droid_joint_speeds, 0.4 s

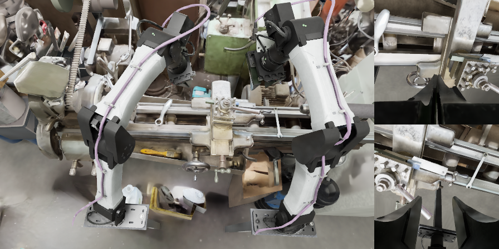R joints 14 118 133 -86 -1 -1, 396 -177 236, 31 11 -95, 26 -97 -2, 45. L joints -25 118 125 -70 2 -40, 409 54 213, 39 -22 -89, 18 -93 31, 0. Camera -46 38 817, 44 2 -90, 4 -100 0

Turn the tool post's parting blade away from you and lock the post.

[-0.14, -0.22, -0.40, 0.15, -0.05, 1.72, 0.49, 0.00, 0.00, 0.00, 0.00, 0.00, 0.00, 1.00]
